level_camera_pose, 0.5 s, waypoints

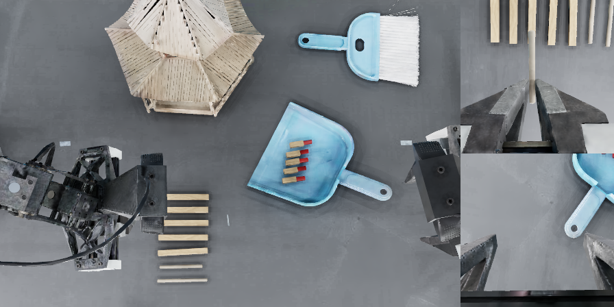R 229 643 112, -40 91 -7, -18 0 98, 67. L -146 718 114, 31 95 2, 5 1 -100, 3. Camera 809, -1 96 27, 100 1 0
R557661278460591493482500598067 L463680279531595502505501400003

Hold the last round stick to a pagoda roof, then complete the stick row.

R557661278460591493482500598068 L474694254535594500499500400000
